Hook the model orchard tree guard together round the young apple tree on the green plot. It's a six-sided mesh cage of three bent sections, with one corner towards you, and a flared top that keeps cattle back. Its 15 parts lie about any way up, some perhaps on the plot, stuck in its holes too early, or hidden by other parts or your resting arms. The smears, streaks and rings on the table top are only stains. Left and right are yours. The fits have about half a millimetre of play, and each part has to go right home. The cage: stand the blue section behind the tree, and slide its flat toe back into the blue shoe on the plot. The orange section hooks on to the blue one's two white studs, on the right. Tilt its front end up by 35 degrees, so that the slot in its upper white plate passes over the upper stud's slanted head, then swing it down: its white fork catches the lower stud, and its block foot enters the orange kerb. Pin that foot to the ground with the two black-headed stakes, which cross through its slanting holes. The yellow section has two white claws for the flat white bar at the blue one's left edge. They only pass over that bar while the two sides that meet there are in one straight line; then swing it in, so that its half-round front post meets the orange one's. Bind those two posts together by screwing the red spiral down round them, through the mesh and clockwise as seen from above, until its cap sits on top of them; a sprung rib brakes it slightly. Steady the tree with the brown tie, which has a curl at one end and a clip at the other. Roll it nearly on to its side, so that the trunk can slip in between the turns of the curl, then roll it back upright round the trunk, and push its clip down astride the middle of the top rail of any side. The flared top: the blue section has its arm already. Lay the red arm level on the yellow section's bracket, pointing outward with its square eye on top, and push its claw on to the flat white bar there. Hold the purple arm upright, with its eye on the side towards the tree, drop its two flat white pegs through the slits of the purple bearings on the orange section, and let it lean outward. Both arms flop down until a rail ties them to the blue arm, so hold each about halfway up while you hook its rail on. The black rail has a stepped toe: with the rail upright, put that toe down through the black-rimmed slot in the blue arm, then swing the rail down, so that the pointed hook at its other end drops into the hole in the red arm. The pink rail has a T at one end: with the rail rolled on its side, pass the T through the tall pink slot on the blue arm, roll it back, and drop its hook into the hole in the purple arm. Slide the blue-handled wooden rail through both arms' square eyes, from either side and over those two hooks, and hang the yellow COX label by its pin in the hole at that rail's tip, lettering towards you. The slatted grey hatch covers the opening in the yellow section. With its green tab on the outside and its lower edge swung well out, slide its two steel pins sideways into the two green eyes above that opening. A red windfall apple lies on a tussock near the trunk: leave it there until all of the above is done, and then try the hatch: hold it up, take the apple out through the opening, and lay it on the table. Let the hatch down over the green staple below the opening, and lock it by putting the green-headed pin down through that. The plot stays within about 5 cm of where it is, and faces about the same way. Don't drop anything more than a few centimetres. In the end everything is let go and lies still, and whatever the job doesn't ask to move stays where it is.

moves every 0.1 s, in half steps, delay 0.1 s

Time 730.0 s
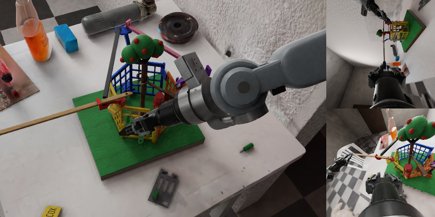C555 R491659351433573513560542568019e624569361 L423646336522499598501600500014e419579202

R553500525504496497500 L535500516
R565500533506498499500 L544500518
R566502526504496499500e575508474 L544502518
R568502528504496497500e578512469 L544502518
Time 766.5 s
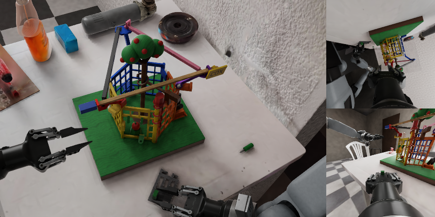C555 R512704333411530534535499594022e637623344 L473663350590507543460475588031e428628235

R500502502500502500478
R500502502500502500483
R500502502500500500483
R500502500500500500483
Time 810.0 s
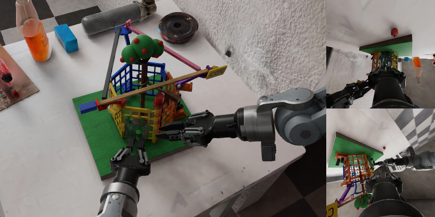C555 R511660352411545511472467410024e643566353 L501682364512528595401506511012e436637222

L496514511505498505490
L496512511505498505490
L498510509503498506490
L498510509503498506490
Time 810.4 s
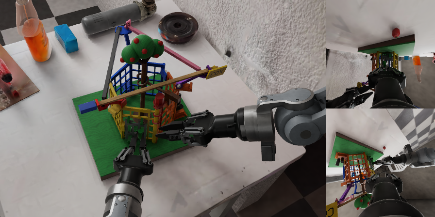C555 R511660352411545511472467410024e644567353 L501684366510526596401503510012e438640224

L498506509
L497504505
L494500503
L496498503
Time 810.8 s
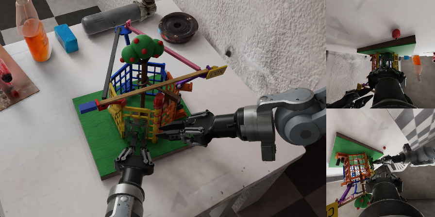C555 R511660352411545511472467410024e644567353 L501684366510525596400502509012e439641224

L496498503
L496500503
L496500503
L496500503
L496498503
L496498503
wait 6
L502504500500498502490
L504508501501496506490
L510510498
L506508497
L502504498
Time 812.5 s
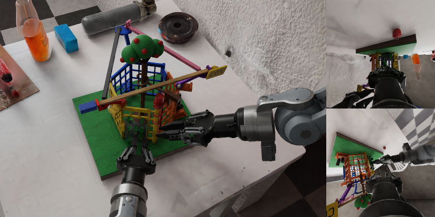C555 R511660352411545511472467410024e644567353 L501685367507525597400499508012e441642225

L502504498
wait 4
L504502497500500502490
L504502499503502506490
L504502499
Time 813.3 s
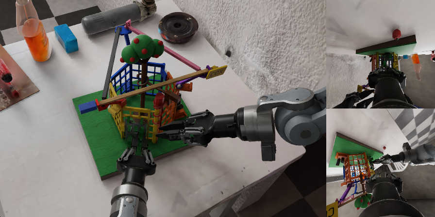C555 R511660352411545511472467410024e644567353 L502685367507524597400497508012e441642225

hold
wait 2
L502502500
L502504500
L500508500
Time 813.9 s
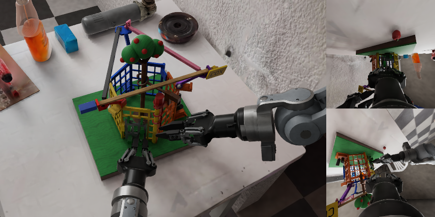C555 R511660352411545511472467410024e644567353 L502686366507524597400496508012e441642225

L500508502
L500510500
L500510500
L500510500
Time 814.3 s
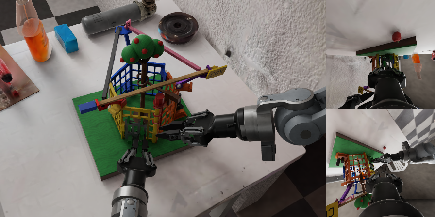C555 R511660352411545511472467410024e644567353 L502687367507523597400496508012e441643225

L502510500
L500500500
hold
hold
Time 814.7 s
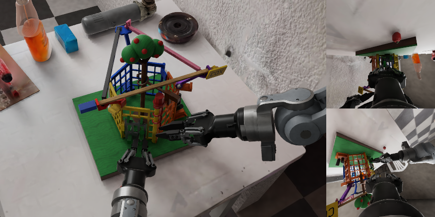C555 R511660352411545511472467410024e644567353 L502687367507523597400496508012e441643225

hold
hold
L502498498
L501496496
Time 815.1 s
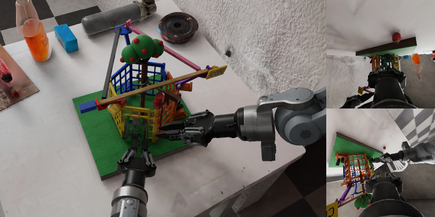C555 R511660352411545511472467410024e644567353 L502687367507524597400496508013e441643225

L504498497
L504504497
L502506500
L500506500
L498506498
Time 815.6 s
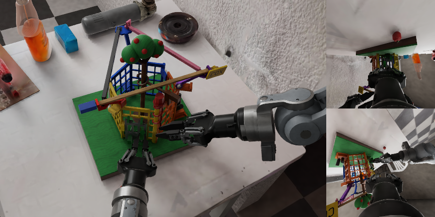C555 R511660352411545511472467410024e644567353 L502687367507524597400496508013e441643226

L497504496
L499504496e491494508
L501504494e491494508
L502504498
L500506500
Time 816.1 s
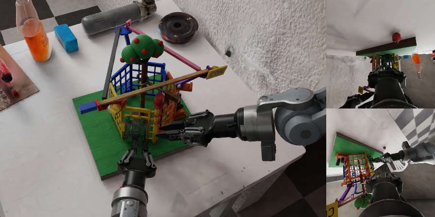C555 R511660352411545511472467410024e644567353 L502687366507523597400496508013e440642226

L500506500
L500504500
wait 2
L500506500
L500508500
L500508500
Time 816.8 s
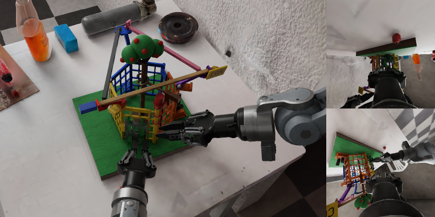C555 R511660352411545511472467410024e644567353 L502688366507524597400496509013e440642226

L500504500
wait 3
L500504500
L500508500
L502510500
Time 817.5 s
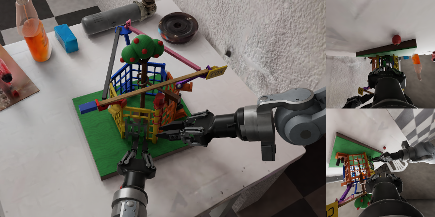C555 R511660352411545511472467410024e644567353 L502689366507524597400496508013e441642227

L502510500
L500510500
L502510500
L502508500
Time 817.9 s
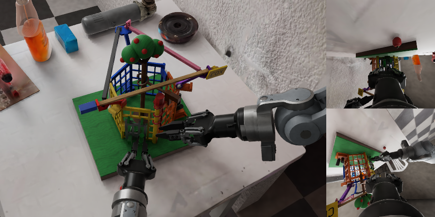C555 R511660352411545511472467410024e644567353 L502690367507524597400496508013e441643227

L502504500
hold
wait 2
L502502500502500500514
L502502500502500500513
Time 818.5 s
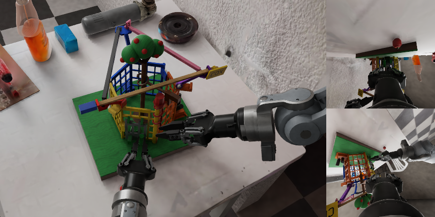C555 R511660352411545511472467410024e644567353 L502691367507523597400496508017e441643227

L502502498500500500511
hold
hold
hold
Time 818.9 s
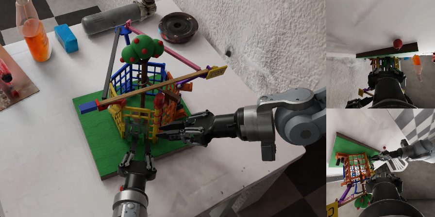C555 R511660352411545511472467410024e644567353 L502691366507523597400496508024e441643226

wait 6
L497492474
L495486452
L501488461
L503482471
L498480470
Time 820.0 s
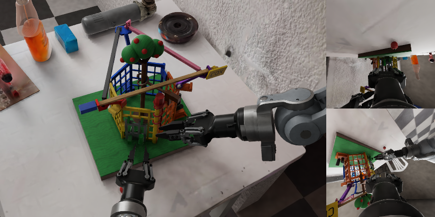C555 R511660352411545511472467410024e644567353 L501689359507523597400496508024e439639221

L500482467
L502484475
L501486482
L499490486
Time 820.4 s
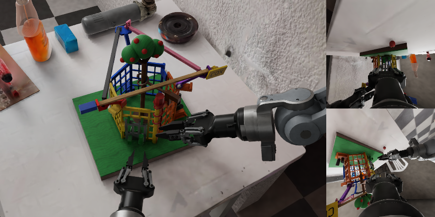C555 R511660352411545511472467410024e644567353 L501686353507523597400496508024e436636219

L502492487e489486504
L502492489e487486506
L501490492
L499490492
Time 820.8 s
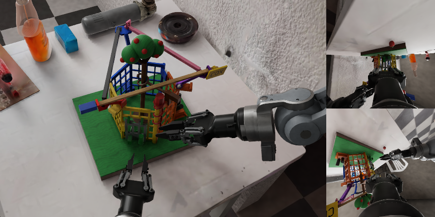C555 R511660352411545511472467410024e644567353 L501685351507523597400496508024e434634218

L498492490
L501496494
hold
hold
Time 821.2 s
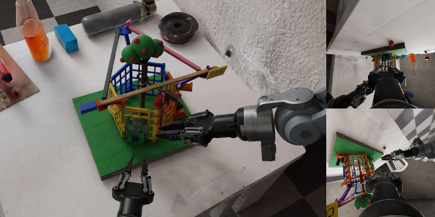C555 R511660352411545511472467410024e644567353 L501684349507523597400496508024e434633217

hold
hold
hold
hold
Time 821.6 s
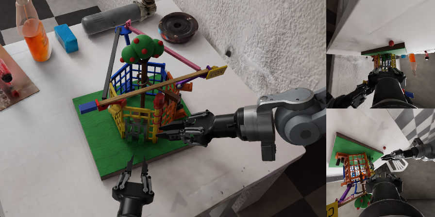C555 R511660352411545511472467410024e644567353 L501684349507523597400496508024e434633217

hold
hold
hold
hold
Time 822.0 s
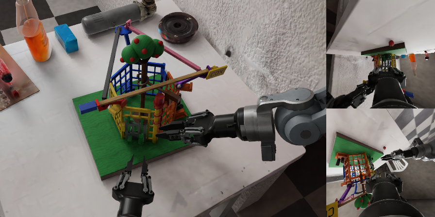C555 R511660352411545511472467410024e644567353 L501684349507523597400496508024e434633217

hold
hold
hold
hold
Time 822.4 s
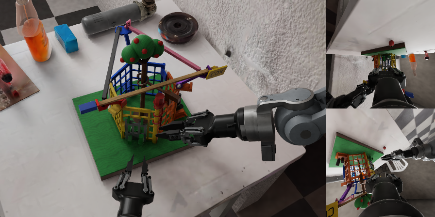C555 R511660352411545511472467410024e644567353 L501684349507523597400496508024e434633217

done
